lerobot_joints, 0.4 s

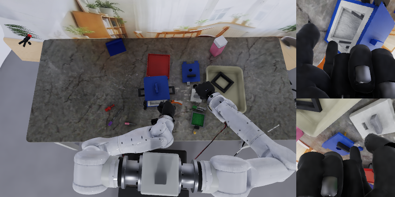R joints -70 -28 39 -101 -59 4 6, 463 -242 90, 11 18 -98, -97 -20 -15, 19, tips -7 -130 209, 0 -149 197, -25 -123 111, 3 -113 108, 6 -116 93. L joints 71 -74 -17 -110 116 12 -70, 328 -27 104, 3 13 -99, 95 -30 -1, 24, tips 17 138 196, 28 168 188, -4 137 98, 19 125 96, 23 129 78. Camera -14 32 1277, 34 2 -94, 4 -100 0
{"right_j1.pos": -69.9, "right_j2.pos": -27.6, "right_j3.pos": 38.5, "right_j4.pos": -101.0, "right_j5.pos": -59.0, "right_j6.pos": 3.9, "right_j7.pos": 6.1, "right_grip.pos": 19, "right_thumb_x.pos": -6.7, "right_thumb_y.pos": -130.1, "right_thumb_z.pos": 209.1, "right_index_x.pos": 0.3, "right_index_y.pos": -149.4, "right_index_z.pos": 196.5, "right_middle_x.pos": -24.9, "right_middle_y.pos": -123.0, "right_middle_z.pos": 111.4, "right_ring_x.pos": 3.1, "right_ring_y.pos": -113.3, "right_ring_z.pos": 107.6, "right_little_x.pos": 5.7, "right_little_y.pos": -116.5, "right_little_z.pos": 93.0, "left_j1.pos": 71.5, "left_j2.pos": -74.1, "left_j3.pos": -17.3, "left_j4.pos": -110.2, "left_j5.pos": 116.1, "left_j6.pos": 12.3, "left_j7.pos": -69.5, "left_grip.pos": 25, "left_thumb_x.pos": 16.8, "left_thumb_y.pos": 137.7, "left_thumb_z.pos": 196.4, "left_index_x.pos": 27.5, "left_index_y.pos": 167.5, "left_index_z.pos": 187.5, "left_middle_x.pos": -4.0, "left_middle_y.pos": 136.9, "left_middle_z.pos": 98.0, "left_ring_x.pos": 19.2, "left_ring_y.pos": 125.1, "left_ring_z.pos": 96.3, "left_little_x.pos": 22.8, "left_little_y.pos": 128.9, "left_little_z.pos": 78.3}

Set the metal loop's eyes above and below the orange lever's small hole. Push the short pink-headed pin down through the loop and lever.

{"right_j1.pos": -71.3, "right_j2.pos": -29.2, "right_j3.pos": 38.9, "right_j4.pos": -104.1, "right_j5.pos": -55.8, "right_j6.pos": 10.0, "right_j7.pos": 12.8, "right_grip.pos": 22, "right_thumb_x.pos": -6.6, "right_thumb_y.pos": -130.2, "right_thumb_z.pos": 209.0, "right_index_x.pos": 0.3, "right_index_y.pos": -149.2, "right_index_z.pos": 196.4, "right_middle_x.pos": -24.9, "right_middle_y.pos": -123.1, "right_middle_z.pos": 111.4, "right_ring_x.pos": 3.0, "right_ring_y.pos": -113.3, "right_ring_z.pos": 107.6, "right_little_x.pos": 5.7, "right_little_y.pos": -116.4, "right_little_z.pos": 93.0, "left_j1.pos": 78.6, "left_j2.pos": -66.7, "left_j3.pos": -19.3, "left_j4.pos": -120.0, "left_j5.pos": 119.4, "left_j6.pos": 15.6, "left_j7.pos": -70.0, "left_grip.pos": 29, "left_thumb_x.pos": 17.0, "left_thumb_y.pos": 137.9, "left_thumb_z.pos": 196.3, "left_index_x.pos": 27.6, "left_index_y.pos": 167.3, "left_index_z.pos": 187.3, "left_middle_x.pos": -4.2, "left_middle_y.pos": 137.0, "left_middle_z.pos": 97.9, "left_ring_x.pos": 19.2, "left_ring_y.pos": 125.1, "left_ring_z.pos": 96.3, "left_little_x.pos": 22.9, "left_little_y.pos": 128.9, "left_little_z.pos": 78.4}
